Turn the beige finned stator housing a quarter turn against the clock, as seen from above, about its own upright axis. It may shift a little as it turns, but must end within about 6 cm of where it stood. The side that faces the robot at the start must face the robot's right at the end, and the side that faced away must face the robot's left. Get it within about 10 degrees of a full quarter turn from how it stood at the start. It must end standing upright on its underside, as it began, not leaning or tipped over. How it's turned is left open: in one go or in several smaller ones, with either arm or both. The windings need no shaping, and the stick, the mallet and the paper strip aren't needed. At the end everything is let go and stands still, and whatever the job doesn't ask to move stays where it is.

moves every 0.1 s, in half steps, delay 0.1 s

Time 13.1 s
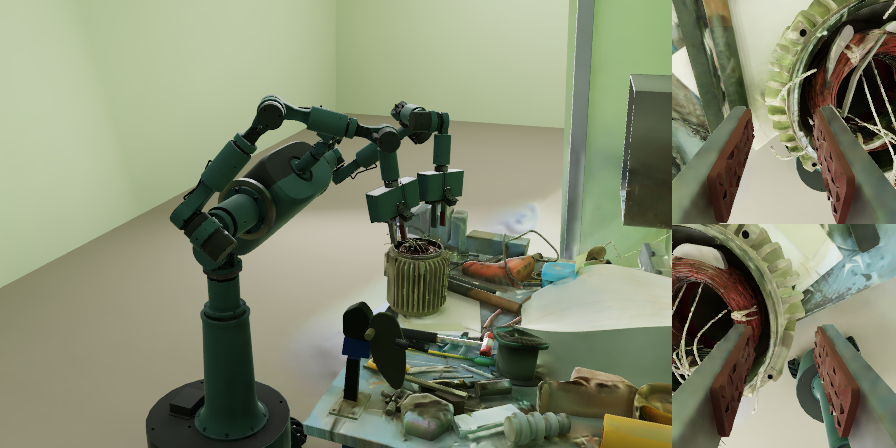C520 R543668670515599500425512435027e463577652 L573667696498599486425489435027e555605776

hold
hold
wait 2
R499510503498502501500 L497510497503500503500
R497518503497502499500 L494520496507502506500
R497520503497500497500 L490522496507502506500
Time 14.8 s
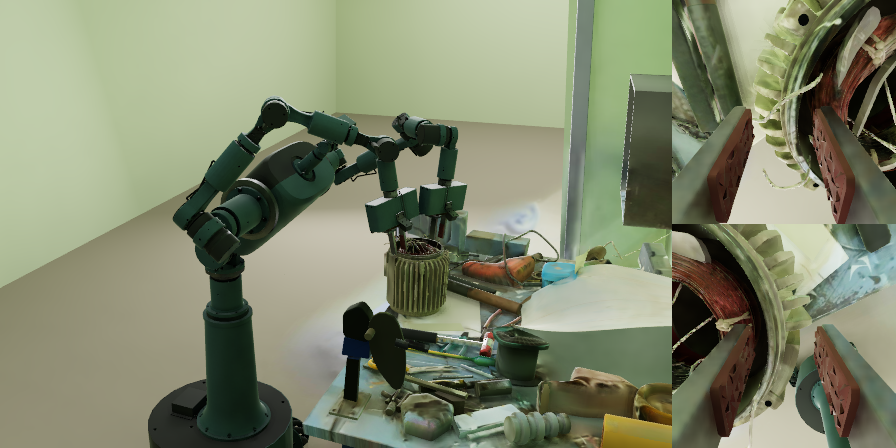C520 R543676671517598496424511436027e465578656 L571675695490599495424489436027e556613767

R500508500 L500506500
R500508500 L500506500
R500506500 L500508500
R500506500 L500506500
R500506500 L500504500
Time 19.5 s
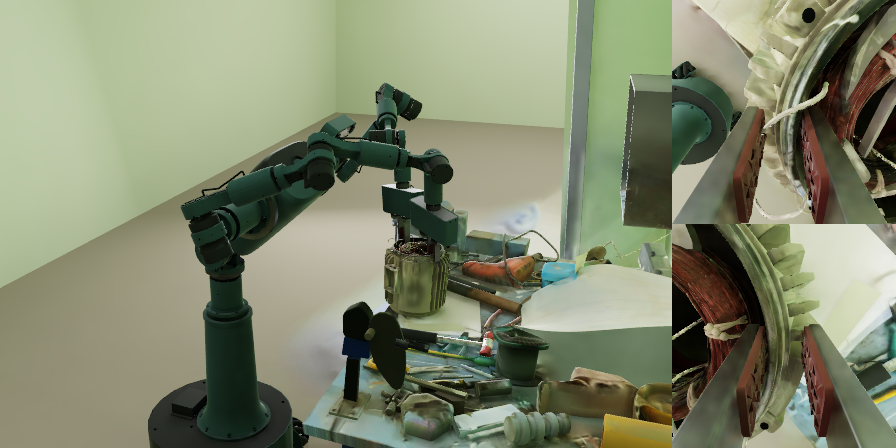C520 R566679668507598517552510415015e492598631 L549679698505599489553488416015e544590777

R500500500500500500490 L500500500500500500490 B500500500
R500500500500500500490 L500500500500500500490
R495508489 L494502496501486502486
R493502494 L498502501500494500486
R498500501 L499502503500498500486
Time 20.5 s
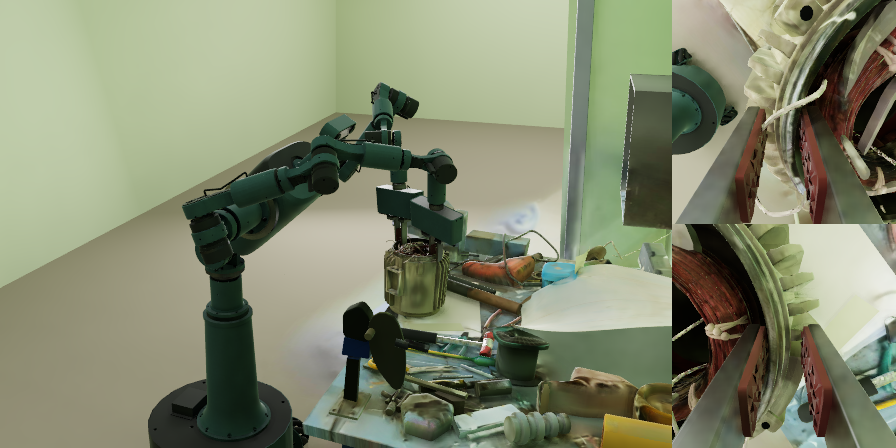C520 R568680669506598517561510422015e494600632 L547679697505599489561488422014e541590775

hold
R500502500500500500514 L500502500500498500514
R500502500500500500510 L500502500500498500510
hold
hold
hold
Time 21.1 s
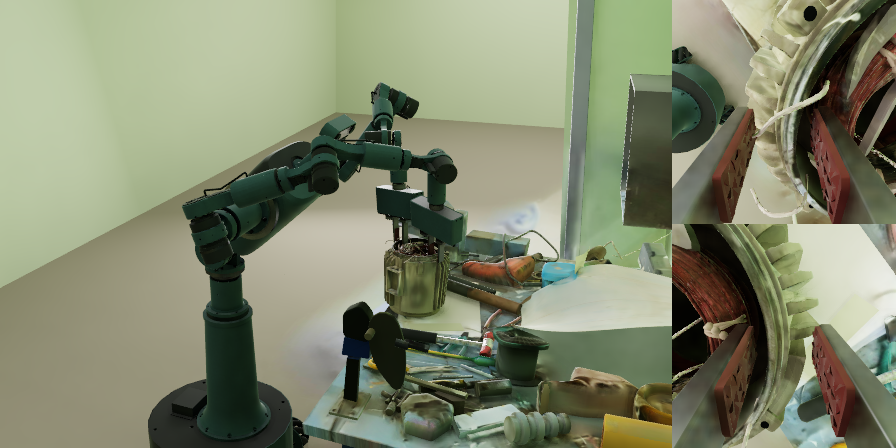C520 R567680669506598517561510421025e494599632 L547679697505599489562488423024e541590775

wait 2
R500482500503500497500 L499482498498500505500
R500462500504502494500 L499462498497502508500
R497452493508502494500 L502454506492500506500
R493450488513500495500 L505452513487500505500e536498552
R478448468517500493515 L518446534483500507516e552500585
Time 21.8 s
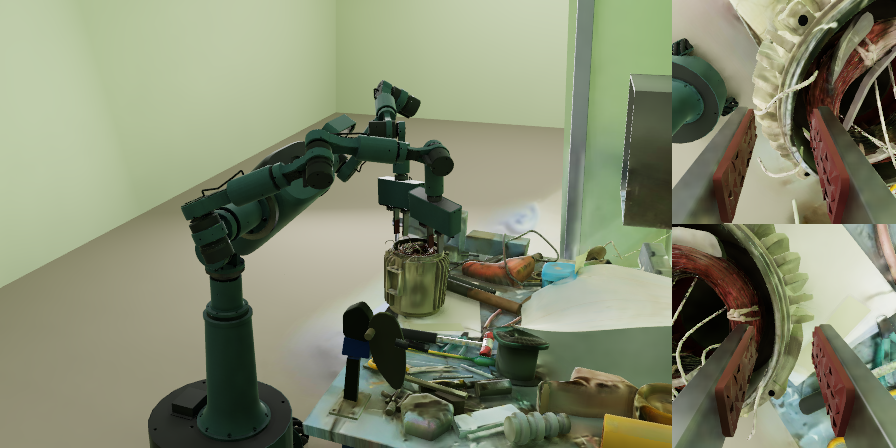C520 R567671668510597521561511421025e489594627 L547672698501599485562488423024e544589782

R462446451520500492515 L527444556480500510516
R455440438520500492516 L532438567478498509516
R452438435520500492512 L535438570478498509512
R454436435522502491511 L535438570478500509511
R451436434522502491508 L536436572478500509508
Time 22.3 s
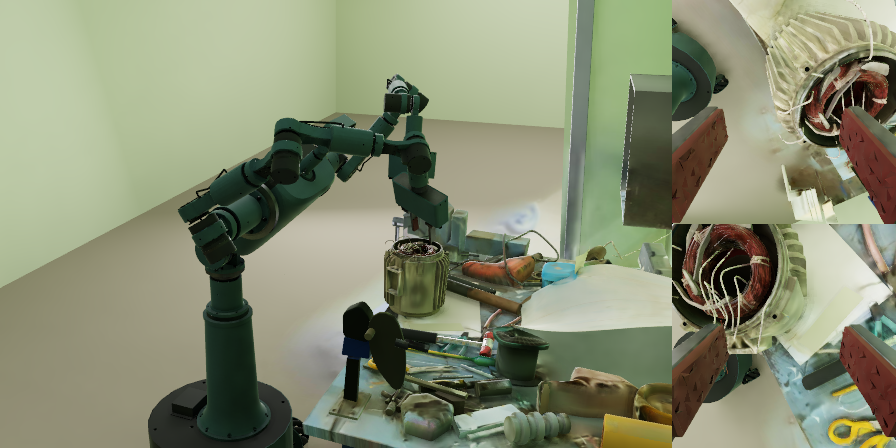C520 R556656654517591539562521425054e474585607 L554656714493594467564478426055e554589809

R473466461511500495500 L521464541487498505500e520526565
R496494491 L506492508e512514514
hold
hold
hold
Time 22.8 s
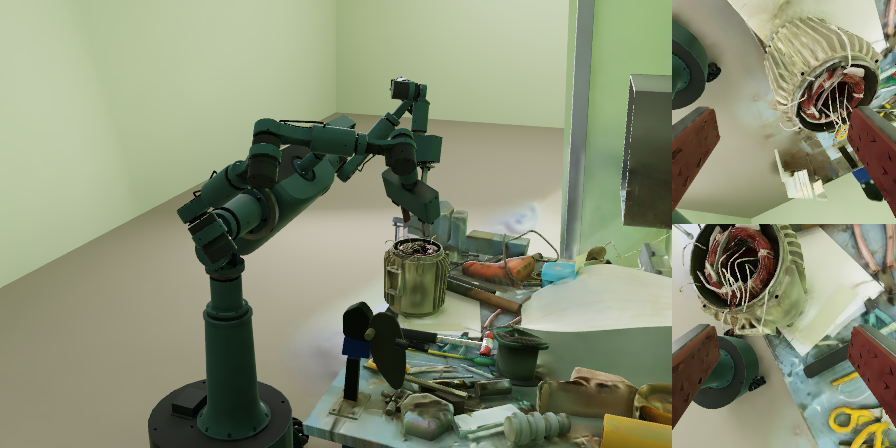C520 R551649646520587545563524426059e465583597 L558649722491591459565474428060e557593822

hold
hold
hold
hold
hold
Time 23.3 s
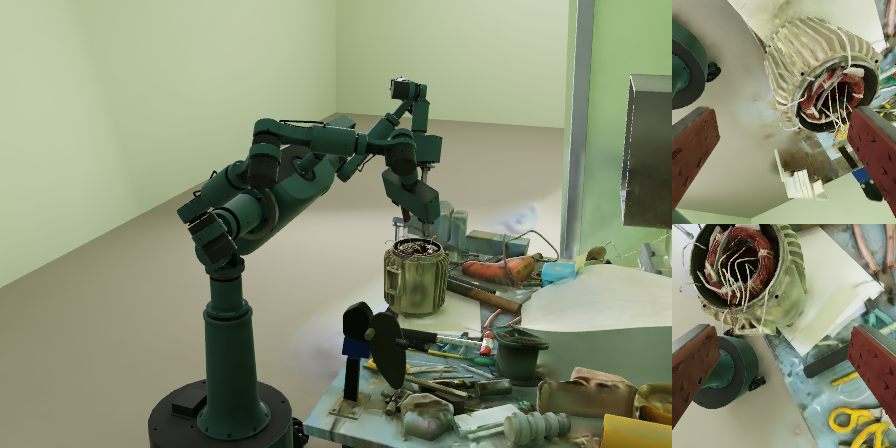C520 R551649646520587545563524426059e465583597 L558649722491591459565474428060e557593822

hold
hold
hold
hold
hold
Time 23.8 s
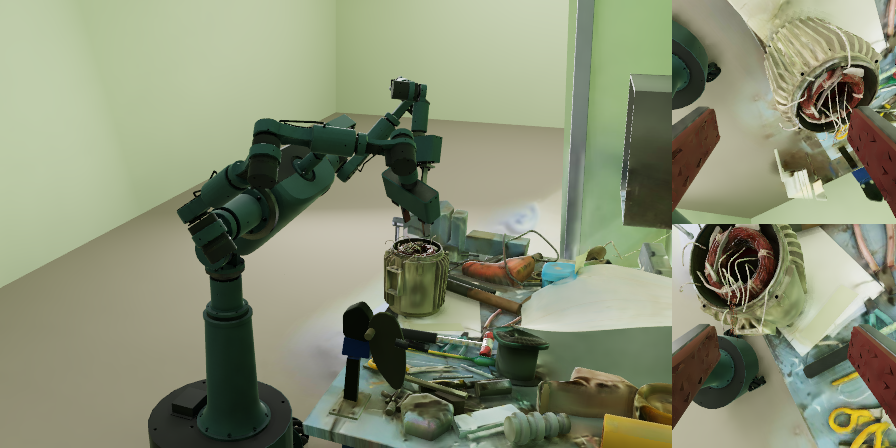C520 R551649646520587545563524426059e465583597 L558649722491591459565474428060e557593822

done
